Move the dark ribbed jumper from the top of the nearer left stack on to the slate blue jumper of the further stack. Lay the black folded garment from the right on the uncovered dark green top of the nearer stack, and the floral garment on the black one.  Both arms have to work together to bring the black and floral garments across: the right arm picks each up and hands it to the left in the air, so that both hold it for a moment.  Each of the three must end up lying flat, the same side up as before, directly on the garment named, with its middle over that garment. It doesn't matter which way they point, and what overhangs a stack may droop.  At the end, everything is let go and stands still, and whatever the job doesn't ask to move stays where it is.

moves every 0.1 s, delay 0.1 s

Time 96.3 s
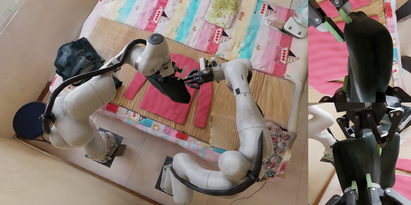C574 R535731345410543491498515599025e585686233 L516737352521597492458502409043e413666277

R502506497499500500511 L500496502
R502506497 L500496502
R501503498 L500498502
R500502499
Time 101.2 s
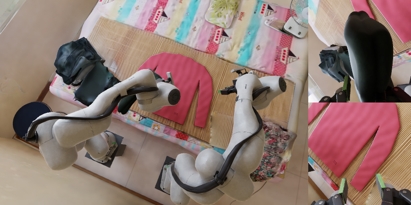C574 R604754340463589525589526538057e561671228 L479735345457575550538566435043e403666258

R527517496493515491500 L483500495510486506490
R528516497493515491500 L483499497510486506490
R528517496493515491500 L483499497510486506490
R528517497493515491500 L478500496509486506490
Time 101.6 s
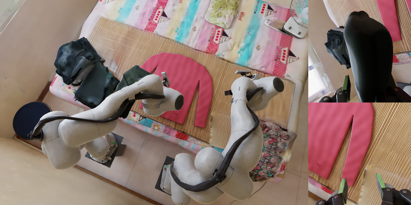C574 R616761338481596521598516515057e561671229 L471735343440562550544578456043e407666259

R529517497493515491500 L474501497508487506490
R527516498493514492505 L468501498507488507490
R526515498493513492505 L466503499506490507490
R519509499495509494500 L475503499504494505490
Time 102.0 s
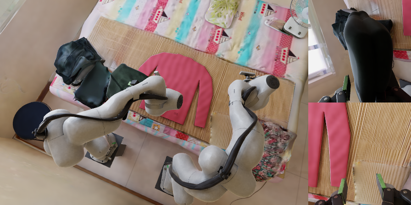C574 R626767337495599515600506495059e564673231 L461735342427552544544585472043e410666261

R516507499496507495500 L475503501503495504490
R517508498496509495500 L469502500502494505490
R520511497495510494500 L462504500502493506490
R518512497495509494500 L464505501502494506490
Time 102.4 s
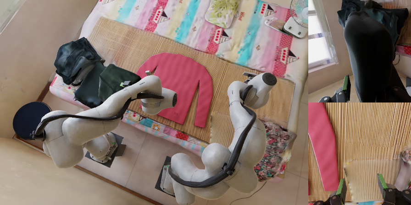C574 R635772336506600507598496479062e568675233 L447736342418544537539590481043e408666259

R518510496495508493500 L465503500502495506490
R518510494495508493500 L463504501502494506490
R511507497497505496500 L477503501502497504490
R511507495497505496500 L477503501502497504490
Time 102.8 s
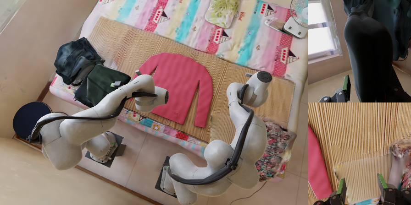C574 R642777334515599499594485469062e571678236 L433738342412536531534593486043e406666258

R515508492496506494500 L473502500502496505490
R518513491495507492500 L460504500501493506490
R510509496497504495500 L476504501501496504490
R511508494497503494500 L478502501501497504490
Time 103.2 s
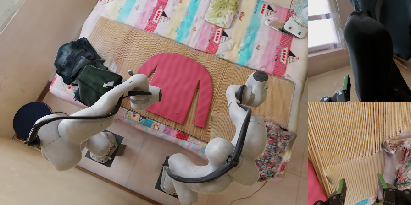C574 R647781331523597492589476462062e573679239 L421740342408530525528595491043e405666256

R514508490496504493500 L473502500502496505490
R516515486494505491500 L460505500502494506490
R509510493497504495500 L475504502501497504490
R511510490496503493500 L479503503501497504490
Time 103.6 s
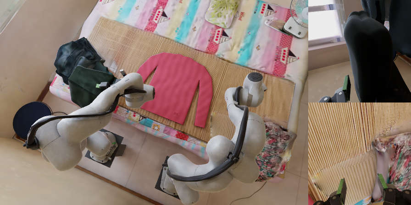C574 R653785327532594484584465459062e574681241 L410741342405523519523597495043e404666256

R516512483495503490500 L474504503502495505490
R515516482495504490500 L469507504502494506490
R514518484495503490500 L483512512501497504490
R517516479493502488500 L498513517500499503490
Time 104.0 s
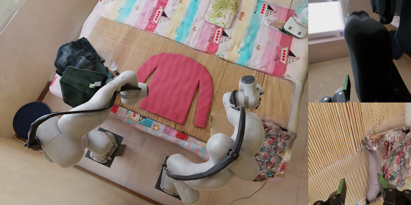C574 R657790321541589477578454458062e575682243 L400743343402518513518598498043e405666258

R513517481494501490500 L500512517500498502490
R513517481495501490500 L504514520
R517515478494502488500 L511516523500500502490
R514518478494502489500 L513515522
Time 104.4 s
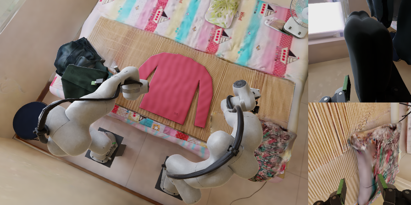C574 R665797312555577468567437462062e576685246 L401749351402515512516599499043e412666270

R512519481494501489500 L511518522
R516515478494501488500 L511517523501500502490
R513516479494501489500 L511516521
R514518480494501490500 L510521519500500503490
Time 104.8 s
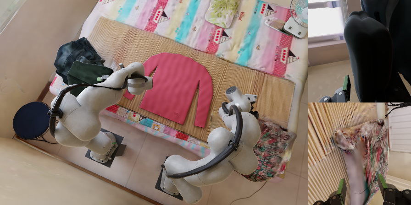C574 R670805303566564460555423467062e579689250 L406757360402513512513599500043e419668283

R516516478493502488500 L509521518
R514516480494501489500 L509519517500499502490
R507510491498500495500 L508524515500499503490
R502499499 L507528513500499503490
